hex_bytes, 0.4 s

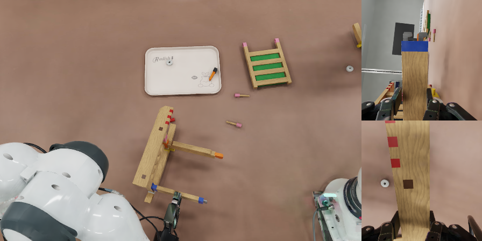R 766 853 651, 9 97 -24, 93 1 36, 44. L -33 946 87, 26 9 96, 6 99 -11, 38. Camera 1034, -2 94 35, 100 2 0

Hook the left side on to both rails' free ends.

7AA7CF6D5800800800F5D800800800800800800FFB
